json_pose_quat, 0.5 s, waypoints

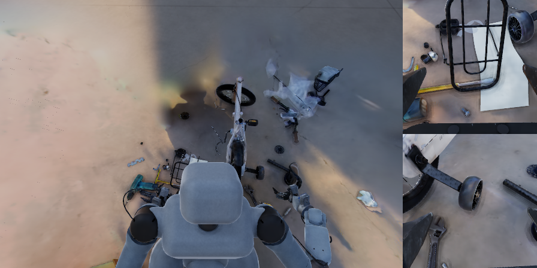R 301 -467 233, 76 27 -58, 33 -94 -1, 101. L 289 204 222, 79 -28 -55, -34 -94 -2, 101. Camera -134 27 1565, 51 0 -86, 0 -100 1
{"right": {"position": [0.301, -0.467, 0.233], "rotation": [0.079, -0.877, -0.149, -0.449], "gripper": 0.101}, "left": {"position": [0.289, 0.204, 0.222], "rotation": [0.075, 0.867, -0.158, 0.466], "gripper": 0.101}}

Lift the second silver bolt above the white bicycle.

{"left": {"position": [0.280, 0.213, 0.186], "rotation": [0.144, 0.785, -0.392, 0.457]}}
